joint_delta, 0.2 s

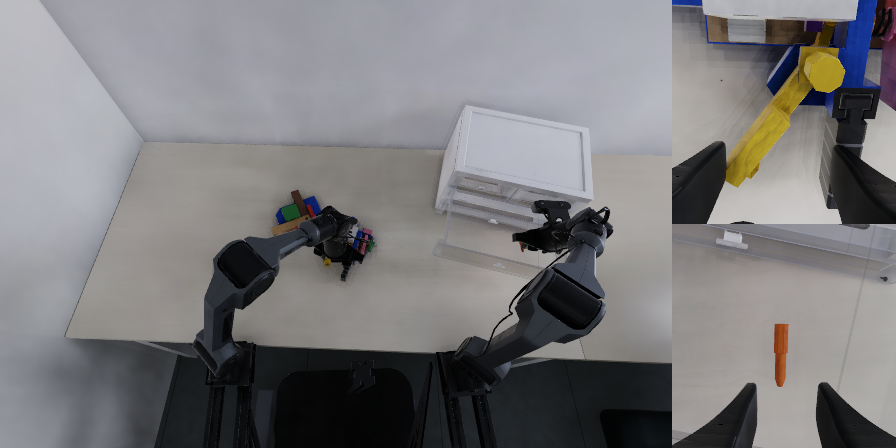R joints -46 99 -68 12 54 -42, 301 -491 138, 25 0 -97, -6 -100 -1, 32. L joints -47 116 -76 -1 55 -21, 275 37 59, -1 0 -100, -35 -94 1, 57. Camera -93 13 992, 46 2 -89, 3 -100 -1

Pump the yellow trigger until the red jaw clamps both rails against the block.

R500500500500500500501 L495489482514525490523
